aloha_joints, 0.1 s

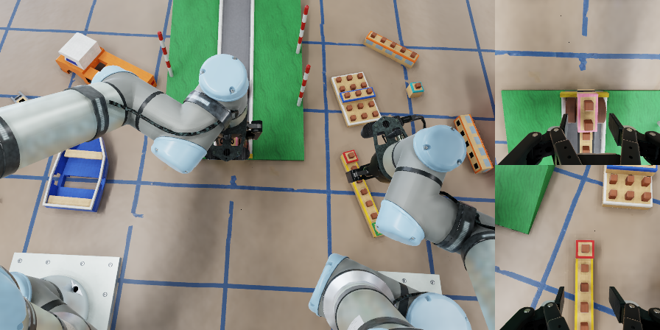R joints 68 -110 152 -144 -81 -41, 342 -321 71, 24 8 -97, 32 -95 0, 62. L joints -122 -100 -116 -46 95 146, 391 5 113, 15 0 -99, -4 100 0, 59. Camera -4 -44 900, 39 1 -92, 5 -100 1
[-2.123, -1.742, -2.025, -0.805, 1.666, 2.551, 0.67, 1.183, -1.920, 2.656, -2.508, -1.413, -0.710, 0.70]

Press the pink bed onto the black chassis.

[-2.118, -1.761, -2.035, -0.778, 1.664, 2.554, 0.67, 1.183, -1.920, 2.656, -2.508, -1.413, -0.710, 0.71]
